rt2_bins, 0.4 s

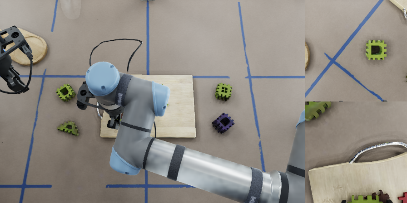R 439 89 31, 3 -1 -100, 98 -19 3, 62. L 509 388 147, 0 0 -100, -79 -61 0, 61. Camera 195 -17 815, 35 -1 -94, -1 -100 1

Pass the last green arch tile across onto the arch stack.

0 128 128 128 128 128 128 158 128 128 128 128 128 128 76
